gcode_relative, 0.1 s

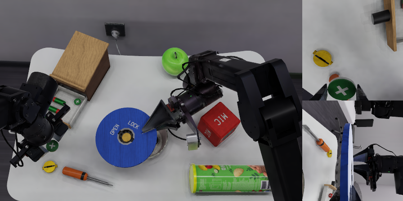R 289 -6 127, -51 85 -15, -4 14 99, 8. L 262 227 87, 3 -2 -100, 78 -62 3, 29. Camera 7 0 865, 43 -2 -90, 0 -100 2

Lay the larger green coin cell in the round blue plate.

T1 G91 G1 X0.0 Y0.0 Z0.0 A0.0 B0.0 C0.0 S0.0
T2 G91 G1 X0.1 Y-12.5 Z11.5 A-0.2 B-0.3 C-3.9 S19.1
